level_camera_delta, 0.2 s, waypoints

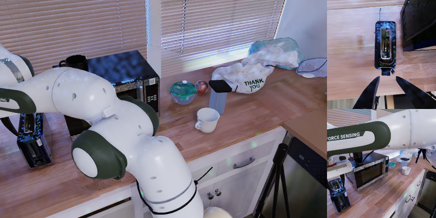R -500 635 670, 0 100 0, 94 0 35, 49. Camera 848, 0 62 78, 100 0 0

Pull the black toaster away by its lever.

R499501502499500500501
